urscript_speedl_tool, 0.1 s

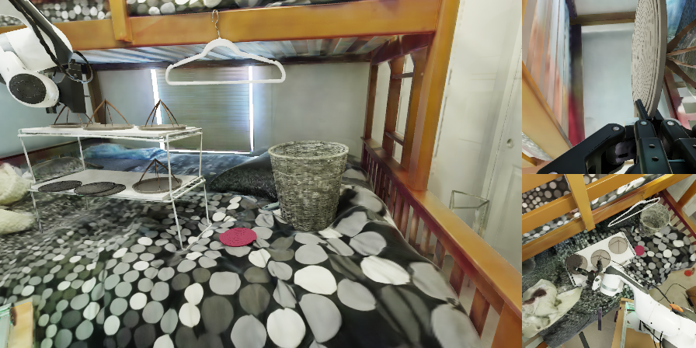R -716 11 985, -47 5 88, -6 99 -8, 5. Camera 587, -1 31 95, 100 2 0

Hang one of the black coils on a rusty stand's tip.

speedl(in_tool([0.003, 0.028, 0.001, -0.01, 0.00, 0.05]), a=5)
rq_move(255)
